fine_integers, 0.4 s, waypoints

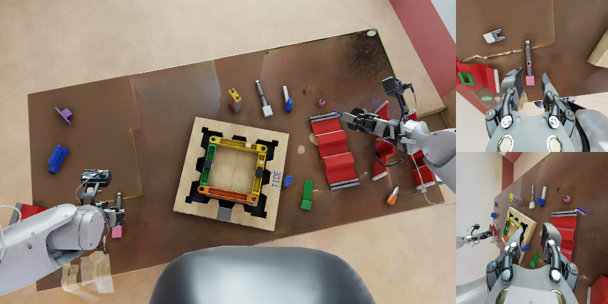R 545 -291 170, 50 69 -52, 25 -69 -68, 37. L 276 333 76, 24 1 -97, 4 -100 0, 35. Camera 190 16 1005, 28 1 -96, 4 -100 0
54471,-29106,17029,-22147,-348,-7429,3682,27566,33320,7580,-31120,-565,-3850,3480

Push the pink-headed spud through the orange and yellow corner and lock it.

54414,-29093,17015,-22139,-333,-7427,3790,27638,34226,6518,-31040,-820,-3845,3491
